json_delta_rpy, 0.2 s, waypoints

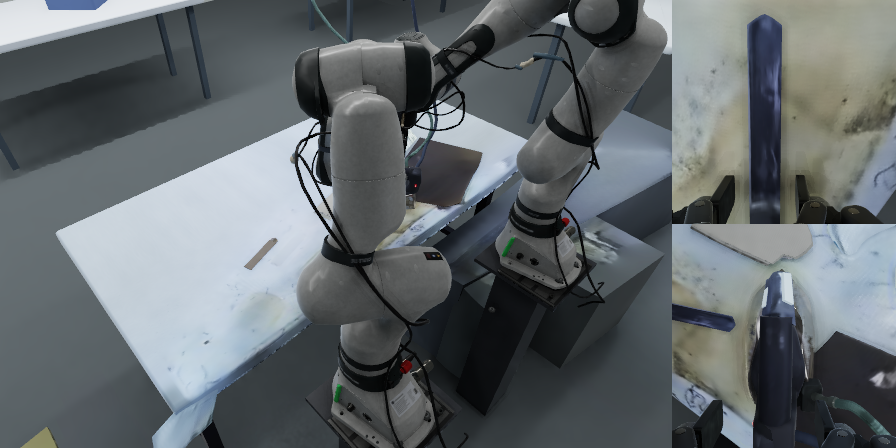R 399 -223 170, 0 -1 -100, 66 -75 1, 68. L 335 -45 16, -1 3 -100, -87 -49 0, 47. Camera -326 682 950, 55 -49 -68, -67 -74 0

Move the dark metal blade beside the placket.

{"right": {"rotation": {"roll": 0.0, "pitch": 0.1, "yaw": -0.1}, "grip": 0.76}, "left": {"position": {"x": 2.2, "y": -4.6, "z": -9.1}, "rotation": {"roll": -1.4, "pitch": -0.7, "yaw": -0.3}}}
